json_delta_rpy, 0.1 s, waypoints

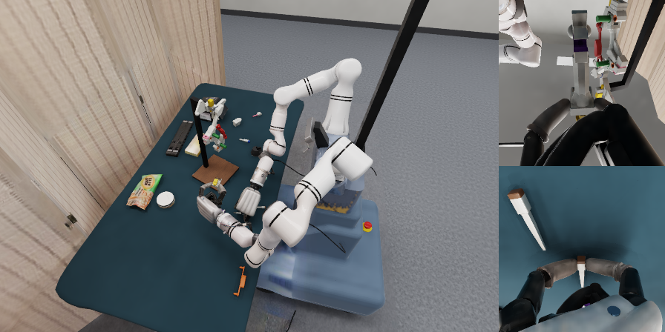R 297 197 6, 28 1 -96, -4 100 0, 9, tips 14 97 112, 5 111 147, -8 77 94, -25 82 78, -43 76 77. L 400 224 223, 1 -93 36, 100 -2 -8, 24, tips 19 95 116, 44 117 141, 34 76 79, 51 74 70, 61 81 51. Camera 133 785 1053, 15 -63 -76, -97 -24 0

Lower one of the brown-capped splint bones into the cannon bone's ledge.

{"right": {"position": {"x": -0.6, "y": -1.0, "z": 4.4}, "rotation": {"roll": -0.2, "pitch": -0.2, "yaw": 0.4}, "grip": 0.00, "little": {"little_x": 0.0, "little_y": 0.0, "little_z": -0.1}}, "left": {"position": {"x": 0.2, "y": 0.3, "z": -0.1}, "rotation": {"roll": 0.0, "pitch": 0.0, "yaw": 0.1}, "grip": 0.00, "thumb": {"thumb_x": 0.1, "thumb_y": -0.1, "thumb_z": 0.3}, "index": {"index_x": 0.0, "index_y": -0.4, "index_z": -0.1}, "middle": {"middle_x": 0.0, "middle_y": 0.0, "middle_z": -0.1}}}
